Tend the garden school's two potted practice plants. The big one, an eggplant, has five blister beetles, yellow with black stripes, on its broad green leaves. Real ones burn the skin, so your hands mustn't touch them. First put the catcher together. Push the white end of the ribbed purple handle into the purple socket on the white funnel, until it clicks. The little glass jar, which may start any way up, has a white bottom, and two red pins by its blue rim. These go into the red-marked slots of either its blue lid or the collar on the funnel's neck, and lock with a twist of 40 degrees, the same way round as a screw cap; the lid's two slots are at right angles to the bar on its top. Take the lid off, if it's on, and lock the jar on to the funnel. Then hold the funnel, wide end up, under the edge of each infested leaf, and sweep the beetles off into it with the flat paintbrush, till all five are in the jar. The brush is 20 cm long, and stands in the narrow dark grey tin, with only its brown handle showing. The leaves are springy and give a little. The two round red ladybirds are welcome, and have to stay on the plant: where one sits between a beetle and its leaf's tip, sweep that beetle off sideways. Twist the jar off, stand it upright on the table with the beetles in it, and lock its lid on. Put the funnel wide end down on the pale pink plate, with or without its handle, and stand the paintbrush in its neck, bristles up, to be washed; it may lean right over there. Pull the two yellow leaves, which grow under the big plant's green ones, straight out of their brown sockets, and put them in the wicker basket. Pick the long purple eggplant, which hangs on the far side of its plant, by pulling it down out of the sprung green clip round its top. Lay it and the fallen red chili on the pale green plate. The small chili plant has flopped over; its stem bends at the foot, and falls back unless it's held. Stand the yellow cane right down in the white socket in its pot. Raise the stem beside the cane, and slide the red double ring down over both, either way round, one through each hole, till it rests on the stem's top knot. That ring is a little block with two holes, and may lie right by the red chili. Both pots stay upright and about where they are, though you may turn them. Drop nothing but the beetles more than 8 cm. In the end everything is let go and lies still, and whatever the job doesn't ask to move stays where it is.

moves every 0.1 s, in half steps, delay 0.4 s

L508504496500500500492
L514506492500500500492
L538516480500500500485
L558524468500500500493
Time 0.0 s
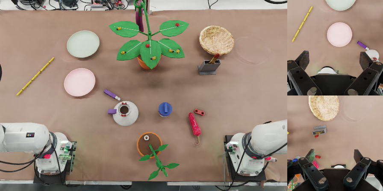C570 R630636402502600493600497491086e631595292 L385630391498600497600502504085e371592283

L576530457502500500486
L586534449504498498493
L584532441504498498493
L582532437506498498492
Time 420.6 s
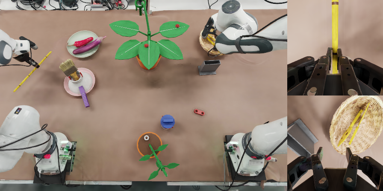C570 R607724411527595517542473586053e626600304 L324748392508599506585496447009e330607300

R494488432496502494500 L544432458482492510491
R490496434496502494500 L542432462482490510491
R488504432496504494500 L548432462480486508491
R483512424496504492500 L560426462478484506491
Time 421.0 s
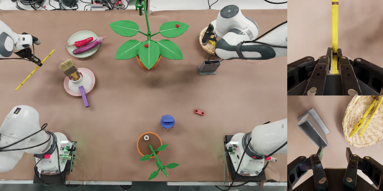C570 R607723397531594511541476588053e625597297 L335739390511599498586489451009e338602298

R484508442498504494500 L546436470482488506491
R482510438498504494500 L550434472482488508491
R480512436498506494500 L556432470480488506491
R477518428496506492500 L568428468478486506491
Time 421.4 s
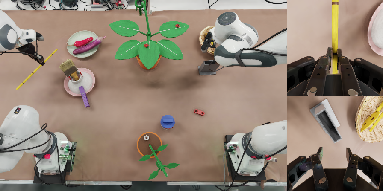C570 R607724386534594507540479589053e624595291 L343731387511599489588485456009e347598297

R480512444498506494500 L554438474482488506491
R478514442498504494500 L558436476482488506491
R480514438498504494500 L562434474482488506491
R477518428496504494500 L572428471480486504491e564488488
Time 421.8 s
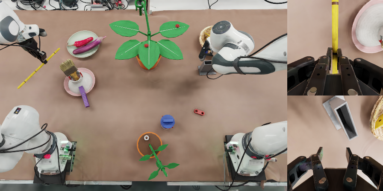C570 R605728375538592503539481590053e623594288 L351724385513597481591481462009e353597296

R480512444500504496500 L560440476484488506491
R476512442498504494500 L562438474484488506491
R472514440498504494500 L566438470482488504491
R465518430496504492500 L574432465480486504491
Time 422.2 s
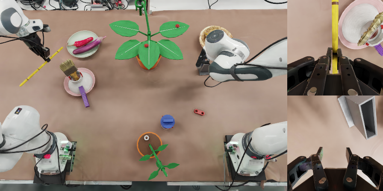C570 R603732365541591498539484591053e622594287 L360716383514595473592477469009e356596296

R470512450500504494500 L556444472484488504491
R460516450498504494500 L564452468484488504491
R452520448496504494500 L574460457482488502491
R444526442492504492500 L584462451480486500491
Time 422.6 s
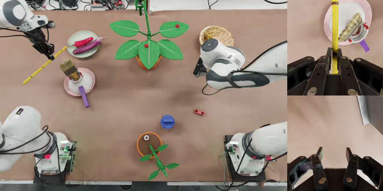C570 R601736354544589494538487591053e621594286 L369709381516593466594475476009e358596297

R430532441490504490500 L592472443478486500491
R418540441488504490500 L592482437478486500491
R408544445486504490500 L594490431476486500491
R422536469488504494500 L568494444482490500491
